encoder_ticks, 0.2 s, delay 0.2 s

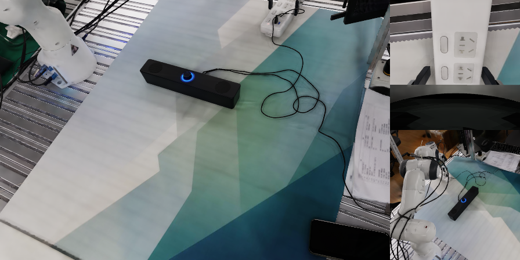R joints 26 54 16 -77 -16 128 5, 586 443 25, -1 -1 -100, 100 -8 -1, 81. Camera 850 -445 779, -37 40 -84, 88 45 -17
2339,2660,2227,1177,1862,3501,2101,81

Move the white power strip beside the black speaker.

2341,2672,2225,1187,1859,3512,2112,81
